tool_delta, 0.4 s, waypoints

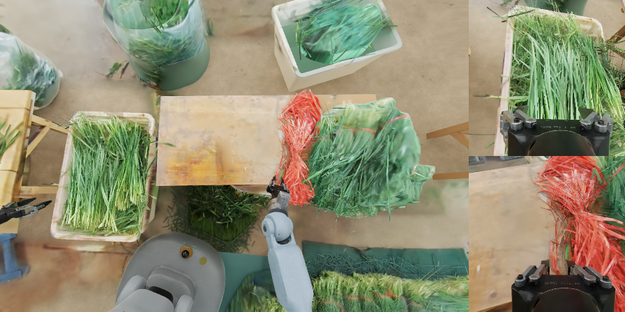R 203 980 56, 19 76 62, 96 -1 -28, 26. L -796 900 -43, 26 88 40, 96 -24 -11, 89. Camera 1495, 0 99 16, 100 0 0

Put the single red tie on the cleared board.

R502500541500499500499 L500500500500500500501
